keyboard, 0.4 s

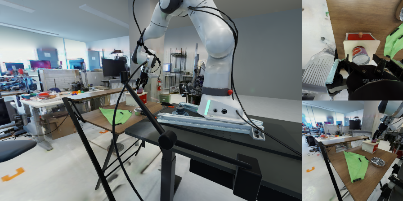R -101 189 1133, -31 94 15, -49 -2 -87, 91. Camera 335, 0 25 97, 100 0 0

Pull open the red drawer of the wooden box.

> d34 f3 s22 i1 e1 l1 x16
